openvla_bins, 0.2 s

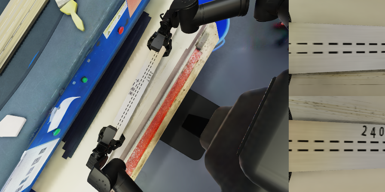R 76 -258 855, -13 32 94, -89 -46 3, 78. L -166 206 828, 14 -23 96, 89 46 -2, 78. Camera 861, 0 -5 -100

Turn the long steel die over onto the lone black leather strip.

126 127 131 128 128 128 100 126 128 131 128 127 127 100
